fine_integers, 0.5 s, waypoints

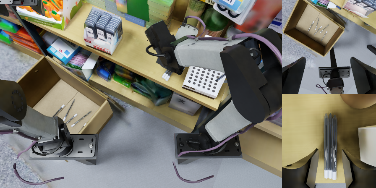R 298 -137 473, 57 -32 -76, -52 -85 -2, 44. L 278 271 755, 46 -2 -89, -1 -100 2, 87. Camera -116 -5 1154, 39 -2 -92, -1 -100 1
29757,-13707,47321,26906,-7645,10112,4435,27848,27119,75514,30313,-69,7409,8700

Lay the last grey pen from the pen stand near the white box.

26752,-12505,55373,27486,-3878,12548,4518,27836,27120,75520,30313,-68,7408,8700
